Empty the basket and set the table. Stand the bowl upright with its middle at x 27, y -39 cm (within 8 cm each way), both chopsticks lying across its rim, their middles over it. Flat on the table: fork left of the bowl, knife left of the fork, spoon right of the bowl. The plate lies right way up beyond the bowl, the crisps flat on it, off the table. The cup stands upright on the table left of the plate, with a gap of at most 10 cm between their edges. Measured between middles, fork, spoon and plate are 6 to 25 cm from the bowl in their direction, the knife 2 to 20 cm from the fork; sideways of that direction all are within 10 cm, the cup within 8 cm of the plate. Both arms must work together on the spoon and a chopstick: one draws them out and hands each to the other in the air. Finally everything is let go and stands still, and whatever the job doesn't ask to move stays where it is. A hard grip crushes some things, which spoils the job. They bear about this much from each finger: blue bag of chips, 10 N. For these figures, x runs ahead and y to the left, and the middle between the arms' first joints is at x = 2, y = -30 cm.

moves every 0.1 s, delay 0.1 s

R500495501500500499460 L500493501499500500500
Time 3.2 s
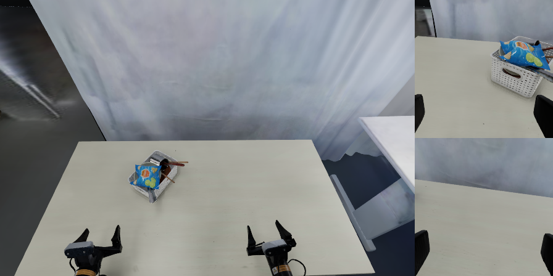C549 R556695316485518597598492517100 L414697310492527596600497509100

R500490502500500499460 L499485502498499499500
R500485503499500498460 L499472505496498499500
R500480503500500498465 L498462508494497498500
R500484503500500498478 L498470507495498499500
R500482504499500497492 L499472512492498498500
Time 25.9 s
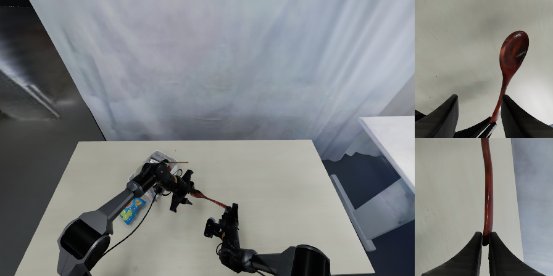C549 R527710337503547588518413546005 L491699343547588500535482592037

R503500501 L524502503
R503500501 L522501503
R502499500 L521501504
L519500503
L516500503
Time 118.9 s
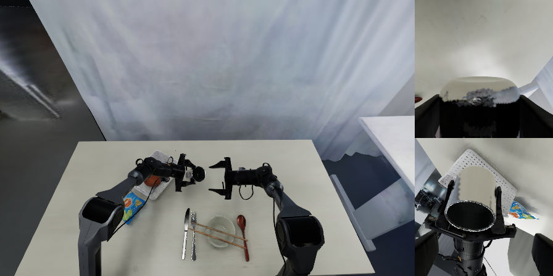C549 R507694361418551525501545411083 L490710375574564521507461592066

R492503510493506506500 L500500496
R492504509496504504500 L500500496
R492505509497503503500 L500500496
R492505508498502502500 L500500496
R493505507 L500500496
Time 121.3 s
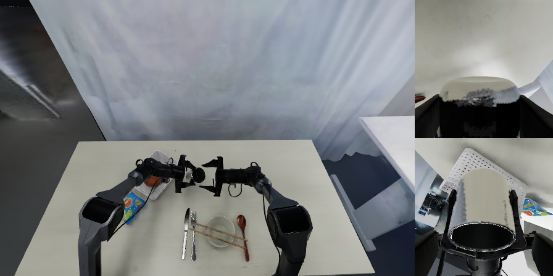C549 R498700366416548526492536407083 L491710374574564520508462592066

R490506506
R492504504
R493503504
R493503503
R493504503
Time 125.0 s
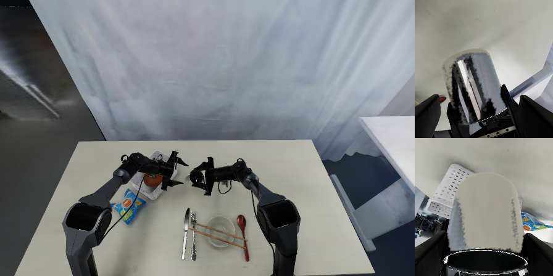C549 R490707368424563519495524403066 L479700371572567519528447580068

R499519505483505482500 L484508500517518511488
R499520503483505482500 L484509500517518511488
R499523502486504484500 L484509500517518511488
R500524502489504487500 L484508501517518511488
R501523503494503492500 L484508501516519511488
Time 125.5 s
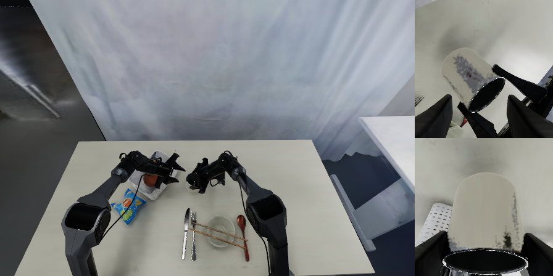C549 R489716369442581507494504400066 L476701370568571518553436556046

R502521504497502495500 L483508501516519511488
R502517504 L483508501516519511488
R502515506 L483509501516519511491
R502509506502501499520 L483508501516519511495
R502505505502501499520 L482507502515520511500
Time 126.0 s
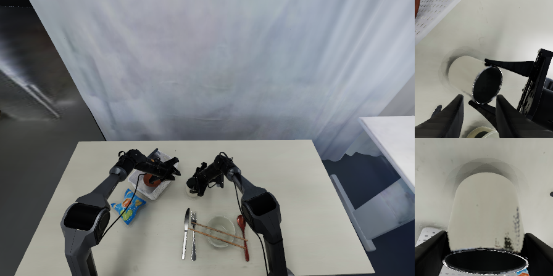C549 R489724368447585502493498400070 L472702369562576517572435525027

R502495503502501500512 L482507502515520511500
R503487503 L482507502515520512500
R504474502 L482508501514520512500
R506461502 L481507501514520512500
R511454503502502499500 L482507502513519511500
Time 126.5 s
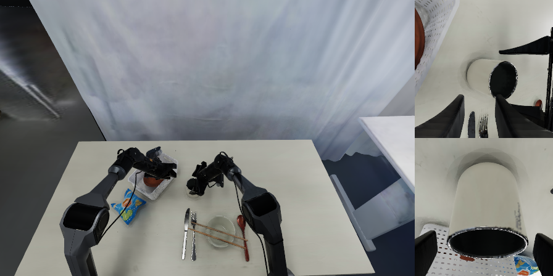C549 R488721368446584502494499400086 L467704369556581517583444491026

R516452503503503499500 L482506502512518510500
R517463503503503499500 L485505502509514508500
R525469503504505497500 L484505502509515509500
R533472503506507496500 L483505502510517510500
R528481504505506496500 L486505501508513508500
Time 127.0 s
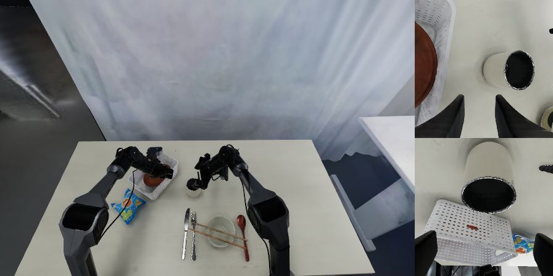C549 R493705368446584506492502400086 L463704369551584517583457464026

R534487502504507495500 L486506501507512507500
R540491500503507493500 L486505501507512508500
R546491500504508492500 L485506501508513508500
R549490499506510492500 L484505502508514508500
R549490496507510492500 L484505502507514508500
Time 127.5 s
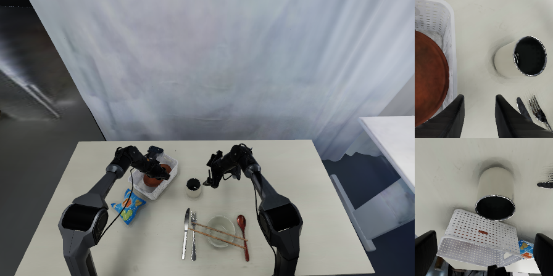C549 R506699367452587514485508401086 L460705368547587517578469446026

R550490496508511492500 L484505502507514509500
R536492499506508494500 L487505501505509507500
R536493498506508493500 L487505501505510507500
R540494494507509493500 L487505501505511507500
R547493491508510492500 L485505501506513508500
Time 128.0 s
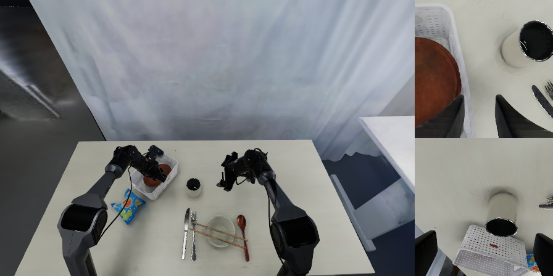C549 R521696364461589524477516404086 L457705368542589517570480431026

R537494496507508493500 L487505501505510507500
R536495494507508493500 L487504502505510507500
R538496490507508492500 L486504502505511507500
R544495486508509491500 L485504501506513508500
R535495492507507493500 L487504501504510506500
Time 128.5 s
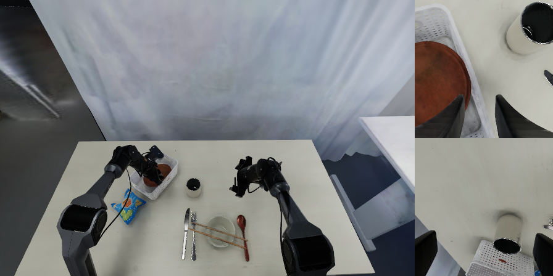C549 R535694359470589534470525408086 L454706368538591518559490420026

R534496491507508493500 L486504501504511507500
R537498487507508492500 L484504501505513509500
R536498486507508492500 L484504502505513509500
R535498486507508492500 L483504502506515510500
R532498487507507492500 L482503502506516510500
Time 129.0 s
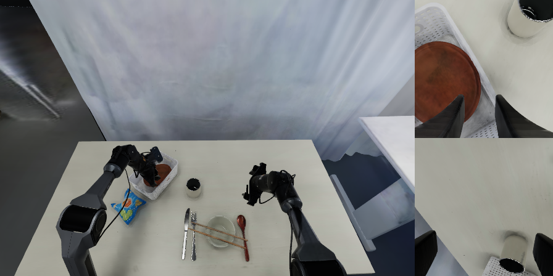C549 R547693353481588543465535413086 L450706368534592518545501411026

R526498490506506493500 L484503501505514508500
R522498493505505494500 L482504502506516509500
R520498495504504495500 L481504502506518511500
R516498498504503496500 L480508501505519511500
R511498500503502497500 L481510500504517510500
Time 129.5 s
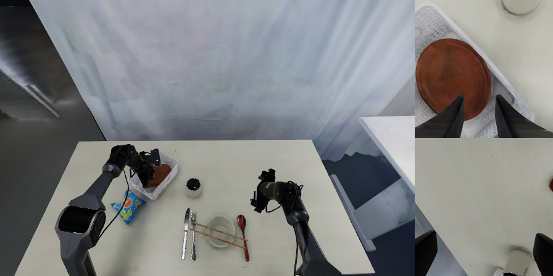C549 R555694348488587548462541417086 L445706368528594518523512403026

R508497502503501497500 L484511501503514509500
R508497503502501497500 L487513499500509506500
R507497503502501498500 L490515499498504504500
R507498503502501498500 L492518499497502503500
R507498503502501498500 L492520499496501503500
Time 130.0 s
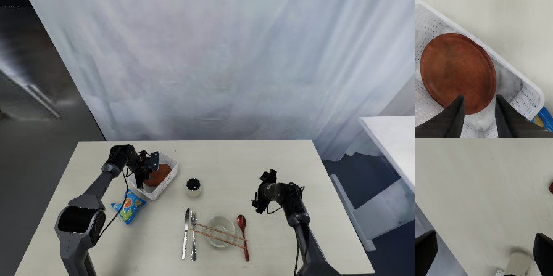C549 R556694348489587548462541417086 L442707369524595518507517402026

R506497503502501498500 L492518499496500503500
R506498503502501498500 L493515499497500503500
R506498503502501498500 L493513499497500503500
R506498503502501498500 L493512499498500502500
R506497503502501498500 L493511499498500502500
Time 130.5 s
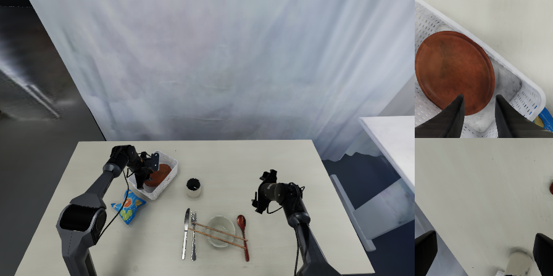C549 R556694348489587548462541417086 L442709369524596517506515401026

R506498503502501498500 L493511499498500502500
R506498503502501498500 L493511499498500502500
R505498503502501498500 L493511499498500502500
R505498502 L494511499498500502500
R505498502 L493511499498500502500
R505498502 L493511499498500502500
R504498502 L493511499498500502500
R504498502 L493511499498500502500
R504498502 L493511499498500502500
R504498502 L494510499
R504498502 L496507500
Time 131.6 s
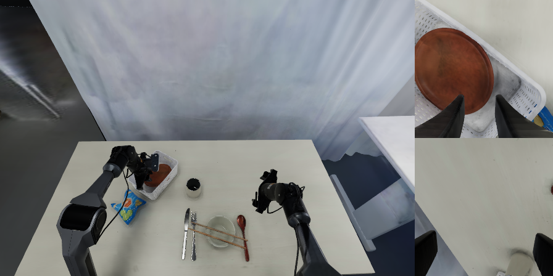C549 R556693348490587549462542417086 L441710368523596515506514401026

R504498502 L498503500
R503499501
hold
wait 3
L501508501498500500500
L503516500497501500500
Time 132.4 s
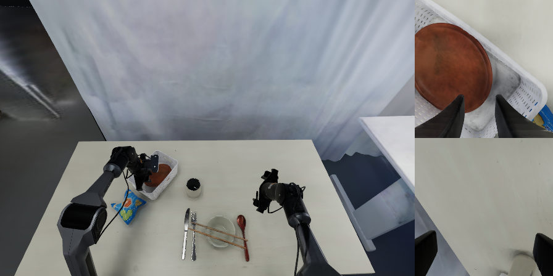C549 R557693349491586550462543418086 L441712368522596514506513401026

L505528500494501500500
L508536500493502499500
L509536500493502499500
L510532501495502498500
L511523501498501498500
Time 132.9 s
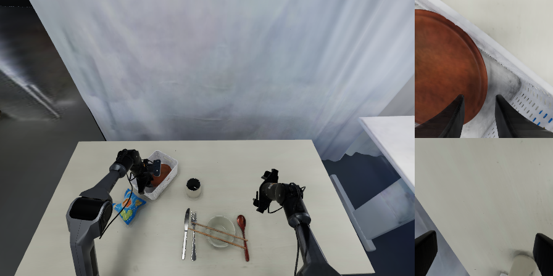C549 R557693349491586550462543418086 L440724368522597505504505400026

L512518502
L512514501
L511514500
L509509499499501499474
L508504498499501499474
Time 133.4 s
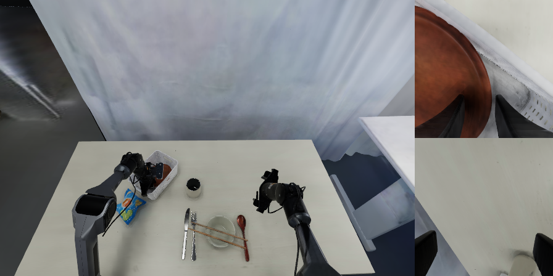C549 R557693349491586550462543418086 L442731369522597505504505400019

L507503497499501499488
L507504496498501499489
L507504496498501499489
L507504496498501499489
L506501497
L505497498
L505493499
L504490501
L503488501
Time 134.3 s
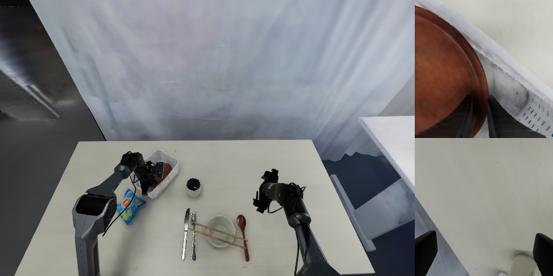C549 R557693349491586550462543418086 L442730370522597506504506400011

L502488500
L501488500
L500487500499500499491
L499486501500499499492
L498485501501499499492
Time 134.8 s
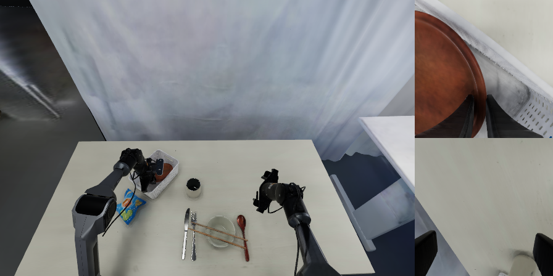C549 R557693349491586550462543418086 L443726372523597506503506400009

L498481502502499499492
L498479503503498499492
L499474503505498499493
L500472502505498499494
L500469501506498499494
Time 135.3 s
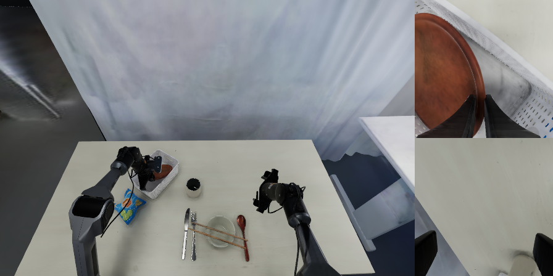C549 R557693349491586550462543418086 L442721373523597511504510401006

L500468499506498499495
L501462499508498501500
L501459499509499502500
L501457499511500503496
L503455499512501504496
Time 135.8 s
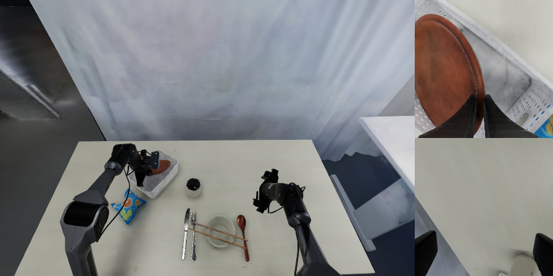C549 R557693349491586550462543418086 L440709373521596520505519402005

L504462499510500504496
L504468500509500503496
L504478501506500501496
L504485501504500500496
L505488501503500499496
